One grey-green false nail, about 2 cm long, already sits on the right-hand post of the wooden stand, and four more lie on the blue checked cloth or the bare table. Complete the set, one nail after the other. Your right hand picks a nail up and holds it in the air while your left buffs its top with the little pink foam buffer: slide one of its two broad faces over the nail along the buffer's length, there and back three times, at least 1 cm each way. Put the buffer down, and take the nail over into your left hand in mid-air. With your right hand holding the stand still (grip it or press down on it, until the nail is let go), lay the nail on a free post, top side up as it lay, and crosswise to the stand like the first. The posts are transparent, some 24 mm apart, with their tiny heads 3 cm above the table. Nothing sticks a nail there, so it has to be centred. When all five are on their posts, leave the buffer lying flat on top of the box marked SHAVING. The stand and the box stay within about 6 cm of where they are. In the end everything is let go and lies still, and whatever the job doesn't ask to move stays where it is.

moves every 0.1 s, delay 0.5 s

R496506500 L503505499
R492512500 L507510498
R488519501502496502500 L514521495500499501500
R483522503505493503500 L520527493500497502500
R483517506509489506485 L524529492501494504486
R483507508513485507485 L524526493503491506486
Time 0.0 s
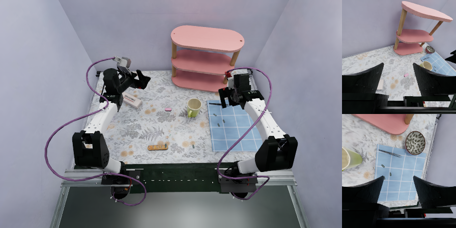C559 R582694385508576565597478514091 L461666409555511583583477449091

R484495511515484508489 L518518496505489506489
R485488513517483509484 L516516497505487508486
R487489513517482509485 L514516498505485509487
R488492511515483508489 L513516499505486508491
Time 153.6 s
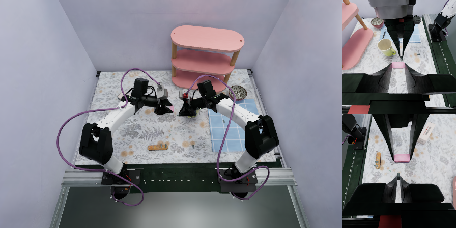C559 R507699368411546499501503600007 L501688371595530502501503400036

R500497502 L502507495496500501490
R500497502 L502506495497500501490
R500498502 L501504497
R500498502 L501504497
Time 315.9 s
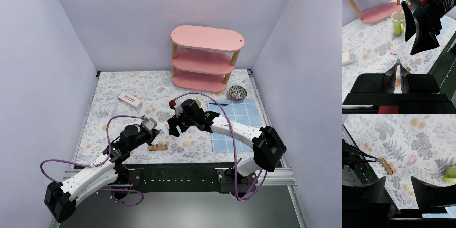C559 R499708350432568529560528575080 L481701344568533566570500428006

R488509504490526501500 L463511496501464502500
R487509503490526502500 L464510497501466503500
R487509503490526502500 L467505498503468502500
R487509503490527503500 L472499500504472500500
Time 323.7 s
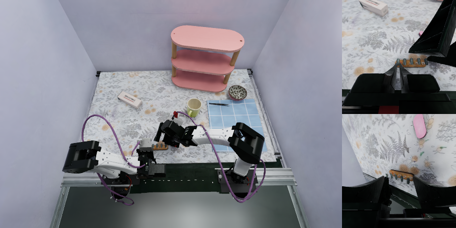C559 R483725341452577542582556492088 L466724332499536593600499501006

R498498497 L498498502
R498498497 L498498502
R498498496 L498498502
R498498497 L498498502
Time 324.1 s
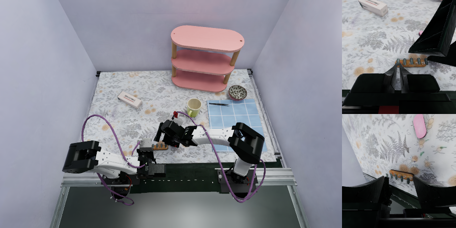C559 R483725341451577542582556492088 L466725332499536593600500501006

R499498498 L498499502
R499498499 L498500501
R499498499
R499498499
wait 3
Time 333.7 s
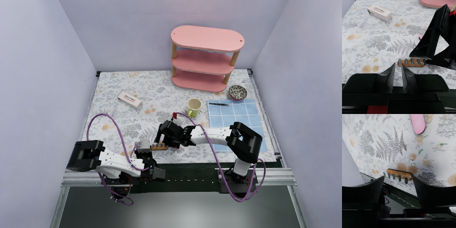C559 R484727339454580538584553492088 L464718330496533594600500504018

R495489503502500504500 L506492501503502500500
R495489503502500504500 L506492500503502500500
R495489503502500504500 L506492500503502500500
R495489503502500504500 L506492501503502500500
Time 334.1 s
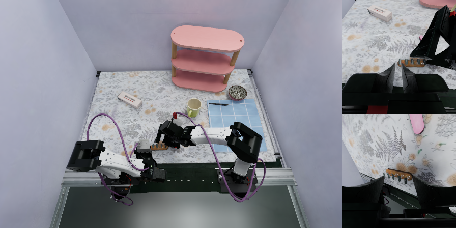C559 R484728339454580538585553491088 L464718330496532595600501504018

R495489503502500504500 L506492501503502499500
R496491502502500503500 L506492501503502499500
R496494502502500503500 L506492500503502499500
R497497502 L506492500503502499500
R497499502 L506492501503502499500
R498500501 L506492501503502500500
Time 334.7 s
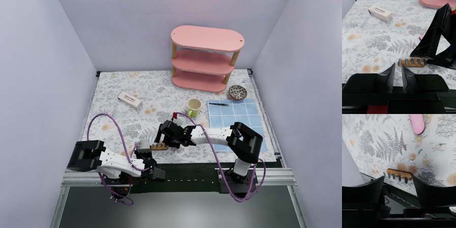C559 R484726339453579539584554492088 L464718330495532595600501505018

L506492501503502500500
L506492501503503500500
L506492500503503500500
L506492501503503500500
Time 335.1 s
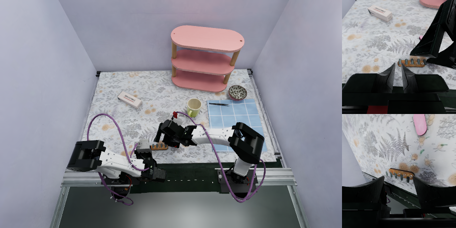C559 R483725339452578539583555492088 L464718330495532595600500505018

L506492501503502500500
L506492501503502500500
R501502500 L506492501503502500500
R501503499 L506492501503503500500
R502503499 L506492500503503500500
R502503499 L505493501503502500500
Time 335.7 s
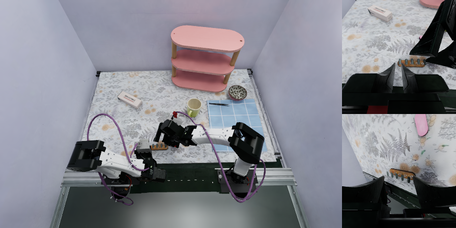C559 R483724340451577540582556492088 L464718330495532595600500505018

R502503499 L505493501502502500500
R502503499 L505493501503502500500
R502503499 L505493501503502500500
R505505501500501497500 L505493501503502500500
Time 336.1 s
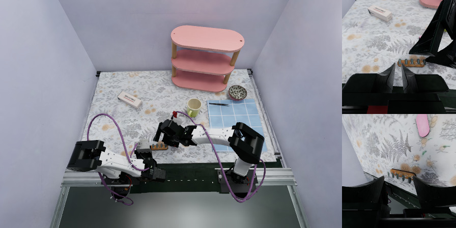C559 R482724340450577541582557493088 L464718330496532595600500505018

R508506503501503496500 L504493501503502500500
R511506505502504494500 L504494501502502500500
R513507506503504493500 L504494501503502501500
R514502505503504494500 L502487504503502500500
R513497505503504495500 L499481508503502500500
R510488503503503498500 L500477512502503500500
R508482502503502501500 L501476516503503500500
R506478500503501503500 L505481515503506502500
R505478499503501503500 L507488514503508504500
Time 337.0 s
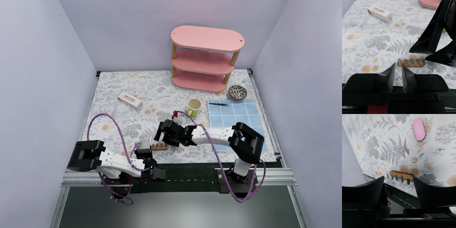C559 R484724342453577544583555492088 L465718330496532595600500504018

R509481501 L508493513503509506500
R513485502 L509495513503510505500
R523485507500498494493 L512496513502510504507
R531480511502496492493 L514498512501511503507
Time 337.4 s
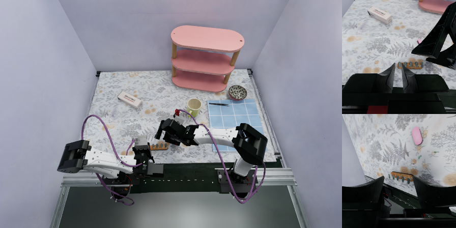C559 R485719343453574549582557492088 L464713333498534594600496504018

R530480513502495492495 L515498510500511502506
R532478512505491491482 L518499510499513501507
R533480511506487490483 L520499511499515500507
R535484510506486488487 L521499512499515499505
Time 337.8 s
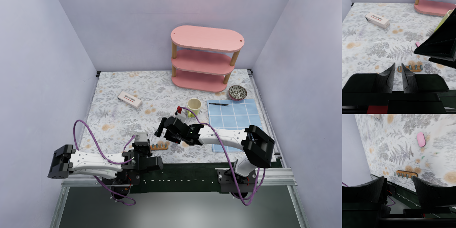C559 R486712344450570551579561494088 L464711336503532595600498498018

R538484512508484487484 L525499514499519499509
R539485511509483486484 L529498516499523498508
R531487508508483488488 L528498514499522498506
R533487509510483488485 L531496514500525497508
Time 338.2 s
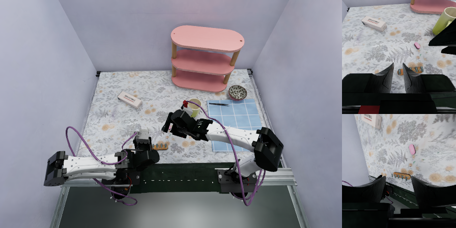C559 R496705349454570554583556499066 L465711340509533594599502490030

R533487509511482488486 L535494514500528496508
R528491507509484490490 L532494512501525496506
R531491508510483490493 L533495513501527496508
R533494507511482489494 L536495512502530496508
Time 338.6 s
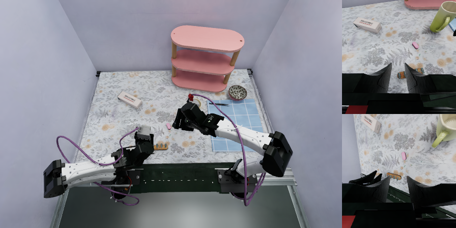C559 R508700355456570556588546512050 L467713345518537591598503479039

R527500504508484490495 L531492512503525495506
R531501505509483490500 L533490513504527495505
R531501505510482490500 L537487513505530494505
R526503503507483492500 L533482514506525493500
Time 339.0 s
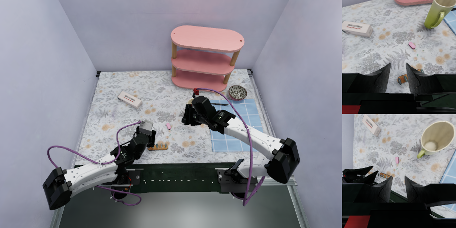C559 R517694359455566560589538525036 L470714349530540586594503466047

R529500506509483493500 L535478517507526492500
R528497507510481494500 L539474519508528491500
R523500504508483494500 L535470521510525490500
R526498507510483495500 L535473521510526491500
